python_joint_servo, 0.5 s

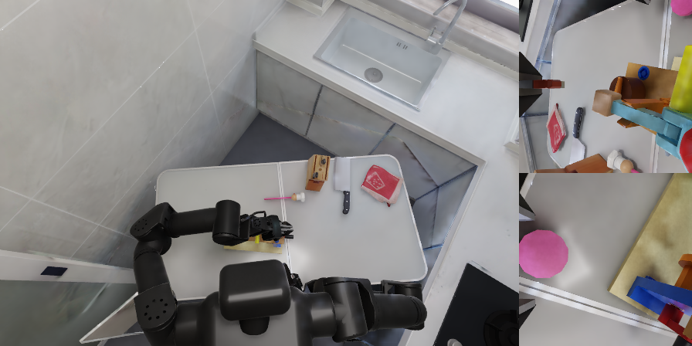R joints 6 -60 73 -138 -63 23 -65, 86 -121 63, 37 14 -92, 37 -93 1, 73. L joints -60 25 -71 -125 -102 -65 -15, 265 -138 265, 4 -70 -71, 100 8 -3, 6. Camera 76 -20 1373, 35 -2 -93, -8 -100 0
right.servo_j([0.110, -1.040, 1.266, -2.410, -1.091, 0.395, -1.135])
right.gripper.move(0.073)
left.servo_j([-1.050, 0.429, -1.245, -2.180, -1.778, -1.134, -0.255])
left.gripper.move(0.006)

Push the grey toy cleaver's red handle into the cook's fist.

right.gripper.move(0.074)
left.servo_j([-1.095, 0.430, -1.385, -2.132, -2.044, -1.003, 0.036])
left.gripper.move(0.000)
